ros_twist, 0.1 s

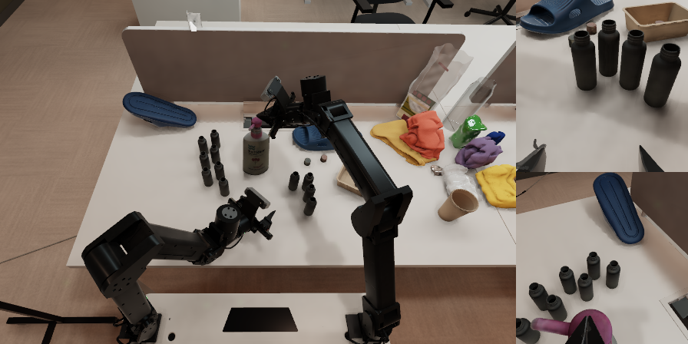R 512 2 278, 36 82 -44, 92 -40 0, 0. L 315 -19 90, 66 -67 -33, -71 -71 1, 54. Camera -85 21 863, 57 -2 -82, 0 -100 2

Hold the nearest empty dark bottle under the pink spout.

right_twist: {linear: {x: 0.000, y: 0.000, z: 0.000}, angular: {x: 0.00, y: 0.00, z: 0.00}}
right_gripper: {position: 0.000}
left_twist: {linear: {x: 0.021, y: 0.166, z: 0.019}, angular: {x: 0.00, y: 0.00, z: 0.04}}
left_gripper: {position: 0.054}
